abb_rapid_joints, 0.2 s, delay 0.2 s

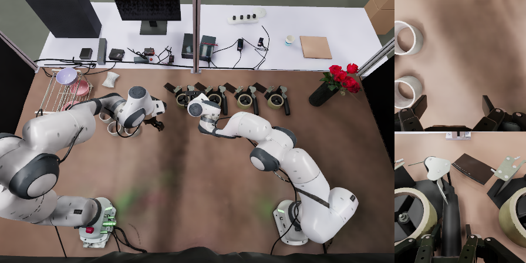R joints 38 67 6 -61 -51 146 77, 677 13 25, 57 1 -82, 1 -100 -1, 43. L joints -3 8 -31 -130 6 137 -10, 450 248 157, 0 0 -100, -45 -89 0, 87. Camera 3 3 1182, 38 -1 -92, 1 -100 1
T_ROB_R: MoveAbsJ [38.2,66.6,5.7,-60.8,-50.8,145.7,76.9], vmax, fine, tool0;
T_ROB_R: g_MoveTo 42.7;
T_ROB_L: MoveAbsJ [-2.6,7.9,-30.5,-129.6,6.2,136.8,-9.8], vmax, fine, tool0;
T_ROB_L: g_MoveTo 87.2;

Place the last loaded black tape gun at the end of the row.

T_ROB_R: MoveAbsJ [39.6,56.0,5.2,-73.9,-53.6,146.5,82.4], vmax, fine, tool0;
T_ROB_R: g_MoveTo 42.8;
T_ROB_L: MoveAbsJ [-2.6,7.9,-30.5,-129.7,6.2,136.9,-9.8], vmax, fine, tool0;
T_ROB_L: g_MoveTo 87.1;
